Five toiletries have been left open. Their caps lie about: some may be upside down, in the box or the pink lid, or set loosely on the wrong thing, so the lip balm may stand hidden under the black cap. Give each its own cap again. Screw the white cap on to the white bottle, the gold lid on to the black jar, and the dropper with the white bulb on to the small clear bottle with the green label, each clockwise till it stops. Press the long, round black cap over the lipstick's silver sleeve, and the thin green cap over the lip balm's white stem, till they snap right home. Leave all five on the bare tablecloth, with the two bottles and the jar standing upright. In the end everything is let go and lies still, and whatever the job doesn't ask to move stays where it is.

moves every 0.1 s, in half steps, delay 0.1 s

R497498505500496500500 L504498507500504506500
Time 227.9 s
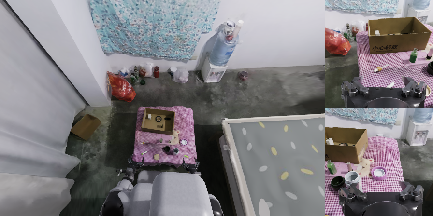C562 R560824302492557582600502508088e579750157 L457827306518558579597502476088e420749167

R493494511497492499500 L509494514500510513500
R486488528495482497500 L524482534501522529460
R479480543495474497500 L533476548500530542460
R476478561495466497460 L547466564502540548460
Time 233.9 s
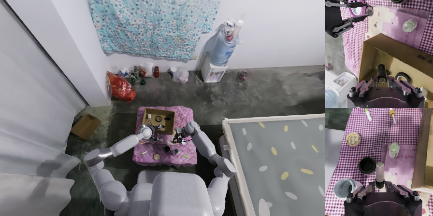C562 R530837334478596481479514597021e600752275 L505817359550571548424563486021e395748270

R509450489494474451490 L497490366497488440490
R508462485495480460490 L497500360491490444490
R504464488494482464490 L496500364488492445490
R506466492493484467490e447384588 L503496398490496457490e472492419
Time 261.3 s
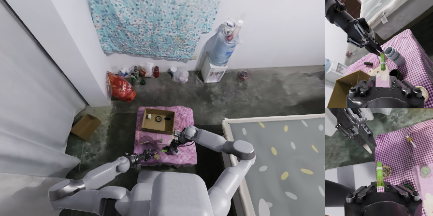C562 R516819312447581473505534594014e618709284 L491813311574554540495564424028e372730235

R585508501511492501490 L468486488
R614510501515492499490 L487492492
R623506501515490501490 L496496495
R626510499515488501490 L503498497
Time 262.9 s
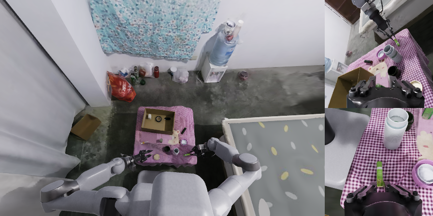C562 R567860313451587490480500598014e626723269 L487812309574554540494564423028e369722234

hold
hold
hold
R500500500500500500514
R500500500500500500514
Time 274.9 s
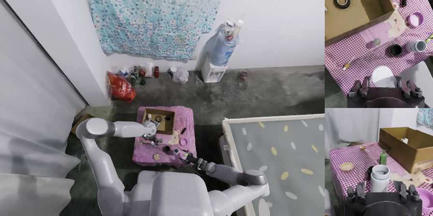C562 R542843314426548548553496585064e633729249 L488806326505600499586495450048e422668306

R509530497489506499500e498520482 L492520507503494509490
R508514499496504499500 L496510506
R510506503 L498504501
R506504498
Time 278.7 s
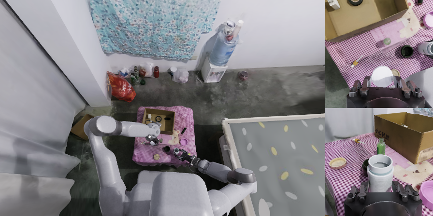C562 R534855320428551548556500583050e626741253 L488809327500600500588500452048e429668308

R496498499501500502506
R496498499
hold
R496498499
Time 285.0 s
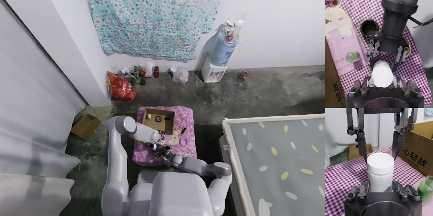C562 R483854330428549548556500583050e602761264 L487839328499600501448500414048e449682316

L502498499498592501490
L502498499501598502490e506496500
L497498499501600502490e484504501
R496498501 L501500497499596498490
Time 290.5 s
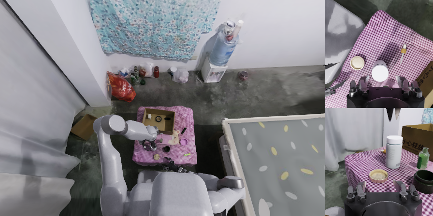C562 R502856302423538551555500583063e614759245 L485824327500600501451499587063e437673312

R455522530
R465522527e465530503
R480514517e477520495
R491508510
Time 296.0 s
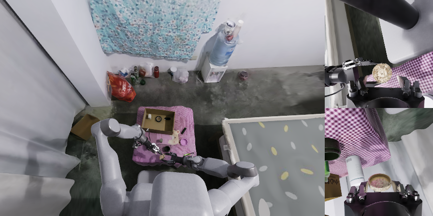C562 R504831302411540523466475409053e626733261 L502826306561568459435573523069e428693314

L526530483
L526528483
L518520490
L511512494
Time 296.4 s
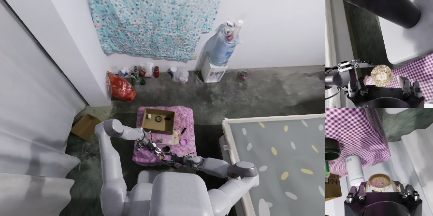C562 R504831302411540523466475409053e626733261 L506831303561567459435573523069e430696315

L506506500501500502460
L504502501500500500460
L504498499500500500460
L500500500500500500460
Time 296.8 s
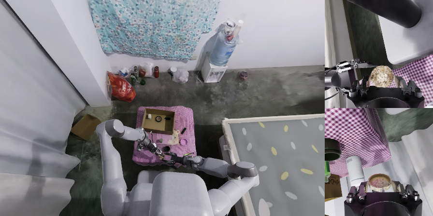C562 R505831302411540523466475409053e626733261 L506831303561568459435572523052e431697315

L499500498500500500460
L500500500500500500460
hold
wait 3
R500500500500500500516
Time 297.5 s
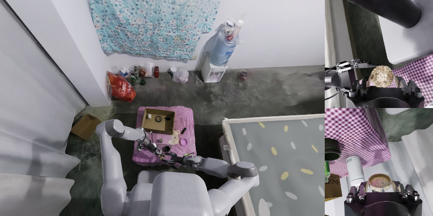C562 R505831302411540523466475409053e626733261 L506831303561568459435572523052e431697315

R500500500500500500516
R500500500500500500514
R500502500500500500505
hold
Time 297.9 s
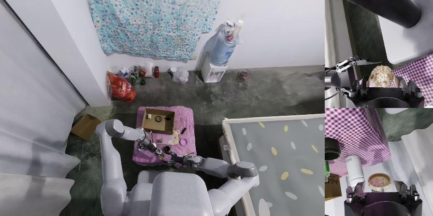C562 R504831302411540523466475409067e627733261 L506831303561568459435572523052e431697315

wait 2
R508500499 L498498501
R516496499 L496496501
R534490495497502499500 L496494508497496505490
R544482492494502500500 L495492510497492510490
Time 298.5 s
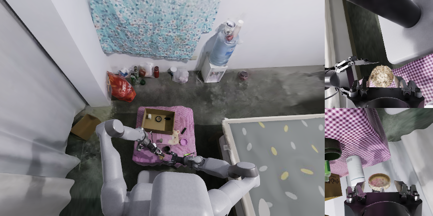C562 R508830302411540523466475409068e628732259 L506831303561568459434572522052e431695315

R544490493480512505500 L499494517496486518490
R540498499467520509500e518494466 L503494516494482525490
R527514504449528513500e507508472 L511496520494476532490
R522524514436538516500 L513500519491470537490
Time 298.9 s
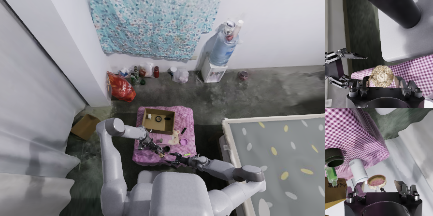C562 R515829302412540525457452424068e631730254 L507830308553577465420559508052e434690315

R517530518431540519500 L516502516491468537490e528472501
R516532516431540521500 L517502518496466537490e517482501
R517534518431542521500 L524500521497462535490
R516534516431542521500 L526500521499462534490
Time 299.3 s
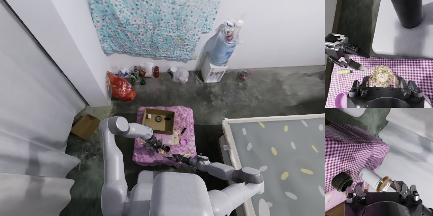C562 R518835306414541532452414481068e630734252 L509832314537590476408532478052e441686316

R514534516432542525500 L524504521501460534490e520502504
R514534516431542528500 L524504519501458535490e506518504
R515536514431542528500e491530480 L529502518501456529490
R517534518433542527500e492530477 L532502519505458528490
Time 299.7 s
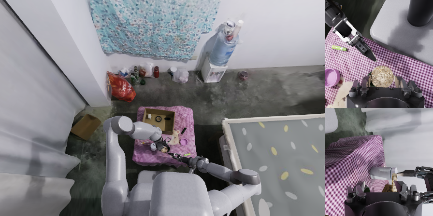C562 R521840310417541538474411538068e628739250 L513833319519597486414510450052e446687316

R516534516434542529500 L525506523509460527490e519536506
R514532516434542531500 L524508519510462524490e509552508
R516534516435542533500 L525512513508464518490
R516534516436542535500 L523514511507470515490
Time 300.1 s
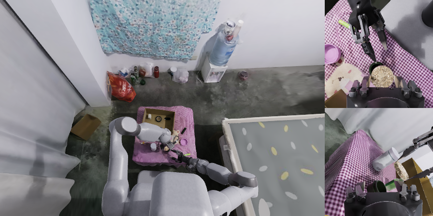C562 R523846315420541544512439579068e626744247 L516835323504600497430501429052e450693317

R516534516436542535500 L516516509506478511490e516542503
R513532514438542536500 L510516509505484509490e503542501
R513528513444538534500e487528481 L509512501501492504490
R512528511451532531500e487528479 L506510500
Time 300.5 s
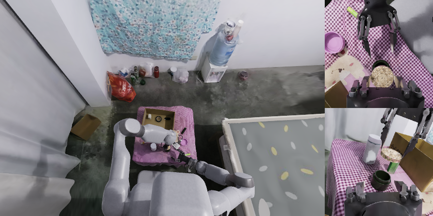C562 R526852318423541549547485587068e624748246 L518837325499600500437499423052e453699318

R510518509467522522500 L502506499
R506514506481514513500
R505508503491506505500 Le492510501
R501504497 Le492510501
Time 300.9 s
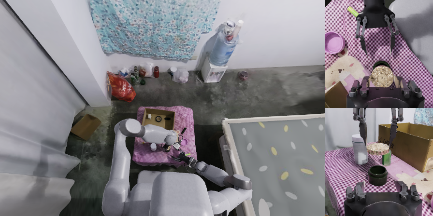C562 R527854319424541550555500583068e623751244 L518838325499600500436500423052e453700318

hold
hold
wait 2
R493506504501500502500
R486510509504500505500
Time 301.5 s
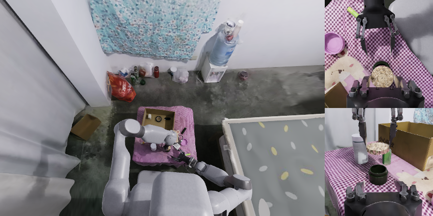C562 R526855320423539551555500584068e620753245 L518838325500600500437499423052e452701318

R468518519504500507500
R460528524504500507500
R459526529504502505500e454548501
R469526525e459540497
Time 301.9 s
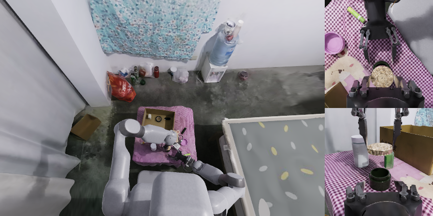C562 R518858324421534551555500584068e615758247 L518838325500600500437499423052e452701318

R482518517
R491508510
R499504503500500500495
R503504501500500500495
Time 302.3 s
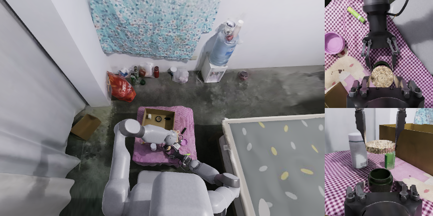C562 R515860326422535552555500583066e611762247 L518838325500600500437499423052e452701318

R501502502500500500492
R501500502500500500492
R501500502500500500492
R501500502501500502492
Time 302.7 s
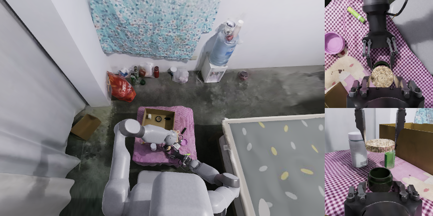C562 R515860326422535552555500583056e611762247 L518838325500600500437499423052e452701318

R501500502500500500492
R501500502500500500492
R500500500500500500495
R500500500500500500495
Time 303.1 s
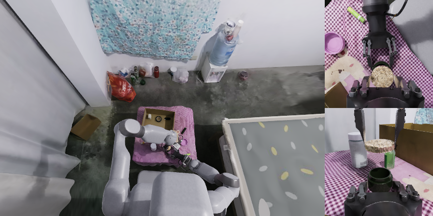C562 R515860326422534552555500583055e611762247 L518838325500600500437499423052e452701318

R502500499500500500506
hold
hold
hold
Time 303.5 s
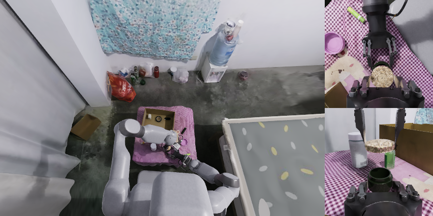C562 R515860326422534552555500583055e611762247 L518838325500600500437499423052e453702318

L500512500
L500526500
L499544496
L496556495e499556496
L496548495e494552496
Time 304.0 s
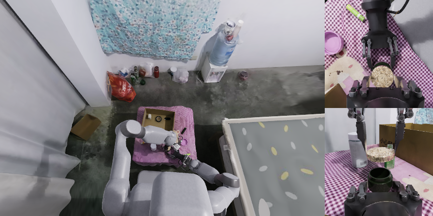C562 R515860326422534552555500583055e611762247 L518845325499600500436500423052e453706317

L500534494
L503514501
L503504501
hold
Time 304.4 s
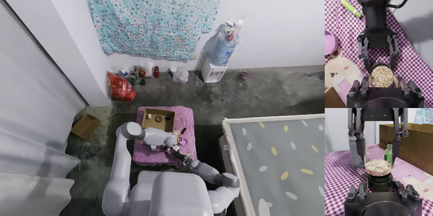C562 R515860326422534552555500583055e611762247 L517849324499600500437499422052e453712317

hold
L503502501
L504504501
L504510501
L504514501e492524496
L502516499e490528495
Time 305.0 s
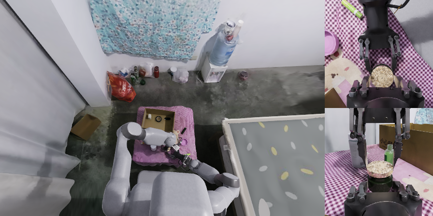C562 R515860326422534552555500584055e611762247 L518851325499600500436500423052e453713317

L501516497
L500510500
L500506500
L500504500499514498490
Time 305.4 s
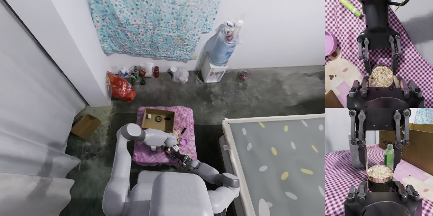C562 R515860326422534552555500584055e611762247 L518853325500600499435499424052e452716316

L500502500499530498490e497502499
L500500500500550500490e502498499
L499500498500560500490
L497500499500576500490
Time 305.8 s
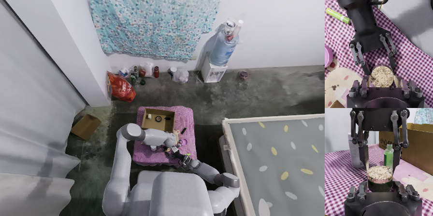C562 R516860326422534552555500583055e611762247 L519853325500600499415500447052e452716316

L497500499501588502490e509494501
L500500500500500500490
L500500500500500500490
L502500499499514498490
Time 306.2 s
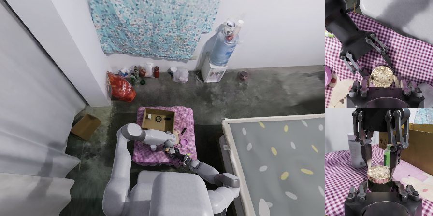C562 R516860326422535552555500583055e611762247 L519853325500600499406500467052e453716316

L500500500500512500490
hold
Le511488502
L498498501
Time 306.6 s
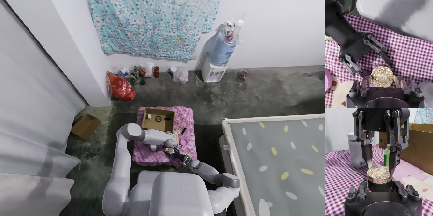C562 R516860326422535552555500583055e611762247 L519853325500600499404500471052e452716316

L497496499501502502490e484518497
L497496499501524502490e480522496
L501500497500544500490
L501500497500566500490
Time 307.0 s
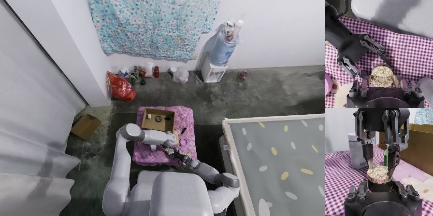C562 R515860326422534552555500584055e611762247 L518853325499600500401499488052e451717316

L499498498500582500490e500498500
L498498501498590501490e491508499
L499498498498592501490
L500498500500596500490
